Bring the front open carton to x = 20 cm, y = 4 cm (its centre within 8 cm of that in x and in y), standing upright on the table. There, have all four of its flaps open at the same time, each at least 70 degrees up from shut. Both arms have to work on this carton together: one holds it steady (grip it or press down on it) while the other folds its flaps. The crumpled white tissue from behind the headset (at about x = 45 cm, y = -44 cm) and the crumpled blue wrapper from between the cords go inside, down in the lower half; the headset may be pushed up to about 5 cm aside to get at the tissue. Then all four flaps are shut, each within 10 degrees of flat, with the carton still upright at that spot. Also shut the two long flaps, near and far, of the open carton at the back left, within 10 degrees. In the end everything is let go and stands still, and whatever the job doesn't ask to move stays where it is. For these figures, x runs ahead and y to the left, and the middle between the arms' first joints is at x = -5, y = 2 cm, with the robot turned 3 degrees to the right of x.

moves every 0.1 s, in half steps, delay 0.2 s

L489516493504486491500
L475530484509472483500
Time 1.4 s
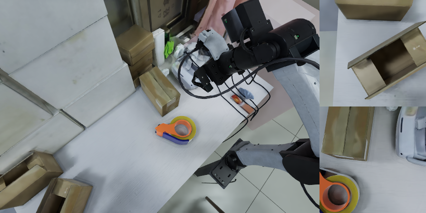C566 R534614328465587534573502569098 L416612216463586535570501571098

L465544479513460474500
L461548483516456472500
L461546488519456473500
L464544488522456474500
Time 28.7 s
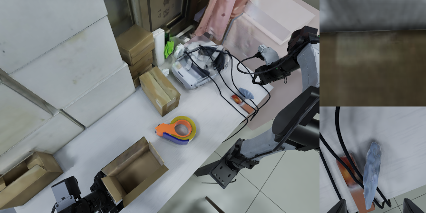C566 R602654348490597523594502534045 L465676251556570543438501579095

R496600514484512516500
R490586510492510509500
R486570508497506506500
R487554510499504503500
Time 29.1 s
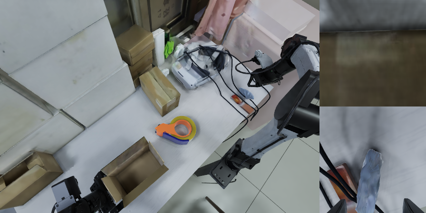C566 R603667350483597515595512529045 L465676251556570544438501579095

R487550510
R486546508
R484544504
R487536501495502503500
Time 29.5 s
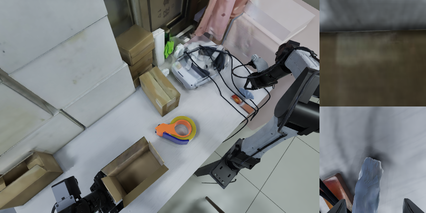C566 R602674351483597517595512527045 L465676251556570544438501579095

R486534499495502503500
R486534499495502503500
R484538495493502504500
R484540495493502504500
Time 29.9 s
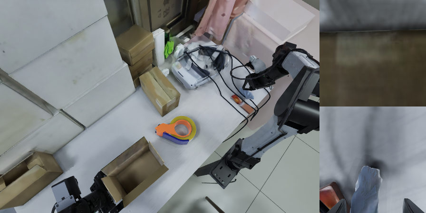C566 R602677352484597518596511527045 L465676251556570544438501579095

R484538495493502504500
R484530495493502504500
R485524495493500504500
R486522492493500504500
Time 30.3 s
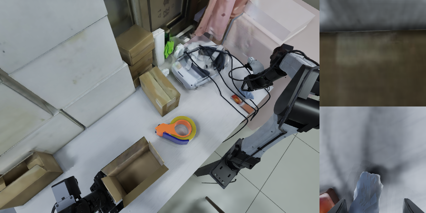C566 R601680353483597517596512527045 L465676251556570544438501579095

R486520492493500504500
R486520492493500504500
R486520492493500504500
R488518491495500503500
R492512493
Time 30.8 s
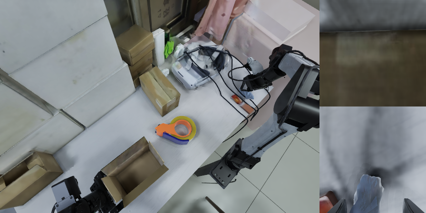C566 R601680353483597517596512527045 L465676251556570544438501579095

R496504498
hold
hold
hold
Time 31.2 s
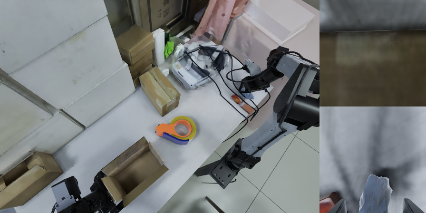C566 R600682352482597515595514526045 L465676251556570544438501579095

hold
R500500500500500500495
R500500500500500500495
R500500500500500500492
R500500500500500500492
R500500500500500500492
